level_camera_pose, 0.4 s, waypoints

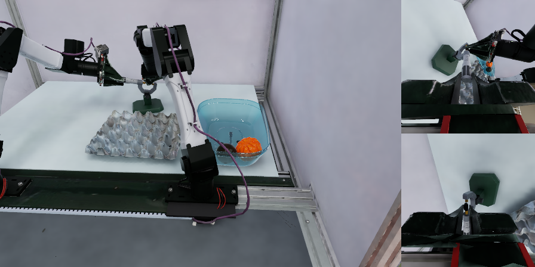R -211 439 1071, 6 83 55, 8 54 -84, 12. L -323 423 1046, 94 23 26, 34 -78 -53, 24. Camera 565, 0 55 84, 100 0 0
R447610518506583555508554416012 L419606511594523526534422447024

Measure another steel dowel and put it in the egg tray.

R448610517506583555508554417000 L419605510594525523517407534000
